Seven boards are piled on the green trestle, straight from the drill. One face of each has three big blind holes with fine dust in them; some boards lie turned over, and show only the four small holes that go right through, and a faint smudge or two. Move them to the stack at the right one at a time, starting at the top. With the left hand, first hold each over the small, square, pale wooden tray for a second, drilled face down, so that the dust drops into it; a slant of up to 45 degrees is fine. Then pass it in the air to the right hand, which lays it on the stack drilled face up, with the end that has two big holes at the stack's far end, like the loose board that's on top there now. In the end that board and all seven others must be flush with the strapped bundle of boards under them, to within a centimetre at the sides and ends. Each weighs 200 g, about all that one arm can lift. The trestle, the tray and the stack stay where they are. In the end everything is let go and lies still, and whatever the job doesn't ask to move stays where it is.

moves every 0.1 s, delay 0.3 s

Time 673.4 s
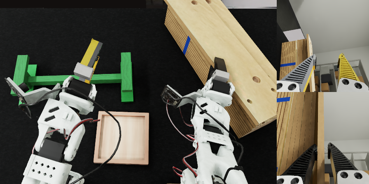C565 R545607319524510597509401508008 L486587310526497596519402492027

R500486502506500496493
R500487502506500496493
R500487502506500496493
R500488502505500498493
R499492501504500499493
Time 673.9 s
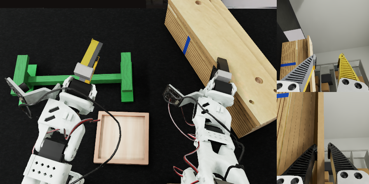C565 R546607319525509596508401508008 L486587310526497596519402492027

R500496501
R500497500
hold
hold
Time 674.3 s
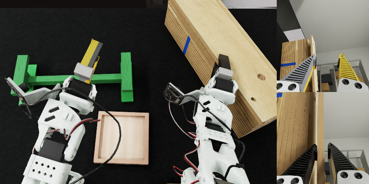C565 R546605319525505597506400504008 L486587310526497596519402492027

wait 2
R500504501
R500509501499500501493
R500514500498500502493
R500515500
R500517499495500502493
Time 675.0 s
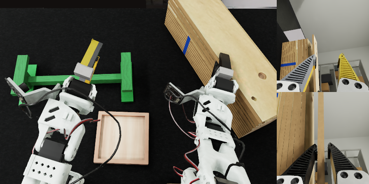C565 R546605320525503597506400501008 L486587310526497596519402492027

R500519499491500503493
R499516499492500503515
R499517498491500504515
R500520499489500504534
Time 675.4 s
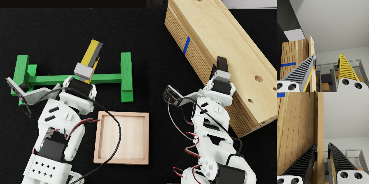C565 R546608320525504597506400502008 L486587310526498596519402492027

R500522499487500504526
R499524499487500504533
R500524499487500504522
R500524498487500504520
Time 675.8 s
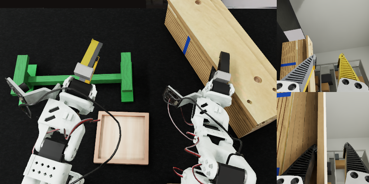C565 R546610320525508596507400507035 L486587310526498596519402492027

R499523497487500504511
R496520497489499505506
R494517498492498505500
R488516499493496506500
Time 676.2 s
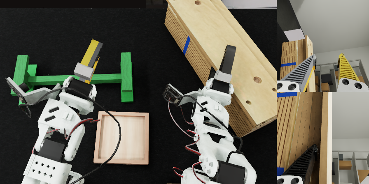C565 R546612321525514596508401512066 L486587310526498596519402492027

R484515500493494507500
R478515501493492508500
R474516501493491509500
R476513501495494521489
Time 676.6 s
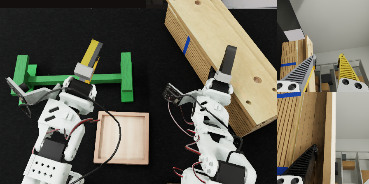C565 R546613321524516596511402514070 L486587310526498596519402492027

R479509502496497532489
R480507503494498539476
R479504503493499544482
R481504503491501545474
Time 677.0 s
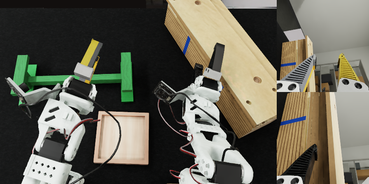C565 R538613323512517598532406513064 L486587310526498596519402492027

R484506502489503545483
R490509502486507543487
R495513502484510541495
R501516500484511535500
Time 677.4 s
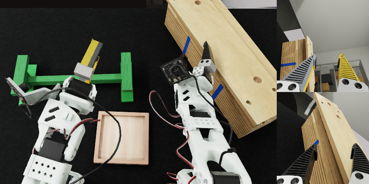C565 R530610326500522598582445512035 L486587310526498596519402492027

R505520498484512529500
R505519497486509519500
R503519497488506511500
R502519496490503506500
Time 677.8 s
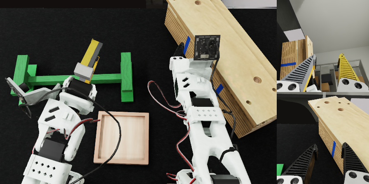C565 R529608327498530596600494504027 L486587310526498596519402492027

R501518495491501503500
R501518495491501502500
R501518495491501502500
R501518495491501502500
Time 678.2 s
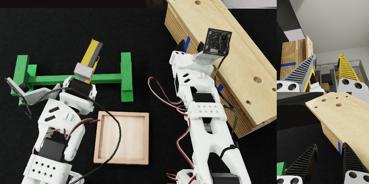C565 R529608328498533594599513497027 L486587310526498596519402492027

R501518495491501502500
R500513497493500501500
R500509497495500500500
R500505498
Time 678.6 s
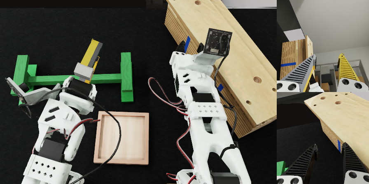C565 R529609328498536593599514496027 L486587310526498596519402492027

R500502499
R500501500
hold
hold
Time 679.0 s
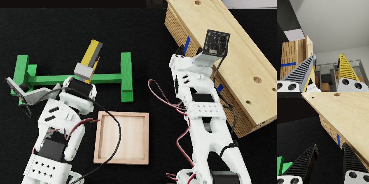C565 R529612327498540592599515495027 L486587310526498596519402492027

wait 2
R504500503500502500500
R508501505500503500500
R510499506501504500500
R510498506501504500500
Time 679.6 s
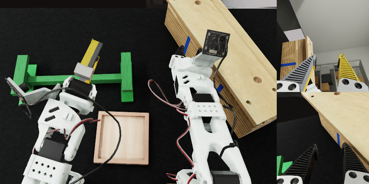C565 R529612327499541591599515495027 L486587310526498596519402492027

R509498506501504500500
R510497506502504500500
R510497505502504500500
R511498505501504500500
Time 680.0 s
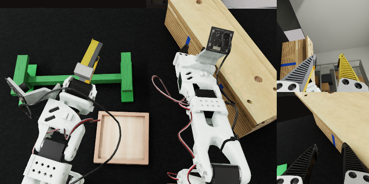C565 R531613329502543590599514491026 L486587310526498596519402492027

R511498505501504500500
R510498505502503500500
R507498503
R504497502
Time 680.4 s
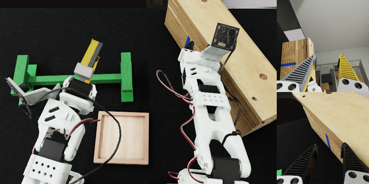C565 R535613331506542590598515487026 L486587310526498596519402492027

R502497501
R502496501
R502496501
R502496501
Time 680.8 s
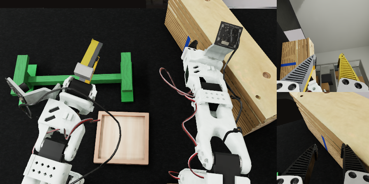C565 R537614332508543590598515485026 L486587310526498596519402492027

R502497501
hold
R501498501
R500498501
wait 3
R496499497
R492498494500497500500
R488492488499496500500
R484486483498495500500
R484485483499494500500
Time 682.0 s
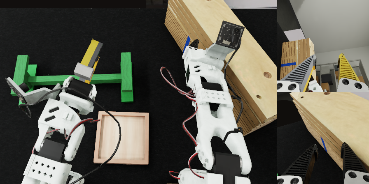C565 R537613331508542591598515484026 L486587310526498596519402492027

R483486484499494500500
R485492488498494500500
R489496493499496500500
R491502496498497500500
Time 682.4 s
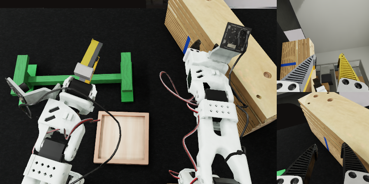C565 R536606326507540591598515486026 L486587310526498596519402492027

R493505498497497500500
R494505498497498500500
R494505498497498500500
R494504499497498500500
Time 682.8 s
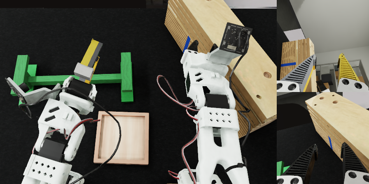C565 R533603323504539592598515489026 L486587310526498596519402492027

R494504499498497500500
R495503499
R497502499
hold
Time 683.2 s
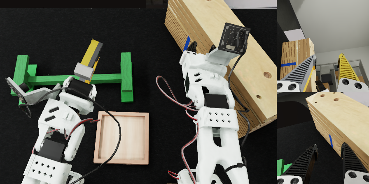C565 R533603323503541591598515490026 L486587310526498596519402492027

hold
hold
hold
hold
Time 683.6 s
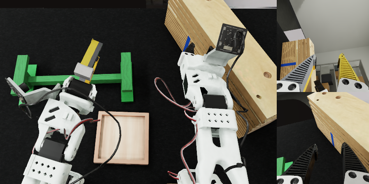C565 R532604323502542591598515491026 L486587310526498596519402492027

hold
hold
hold
hold
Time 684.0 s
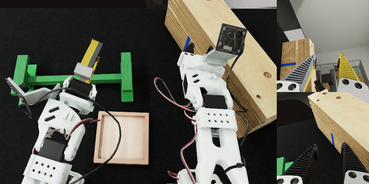C565 R532604323502541591599515491026 L486587310526498596519402492027

hold
hold
hold
hold
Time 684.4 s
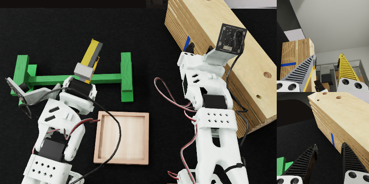C565 R532604323502541591599515491026 L486587310526498596519402492027

done
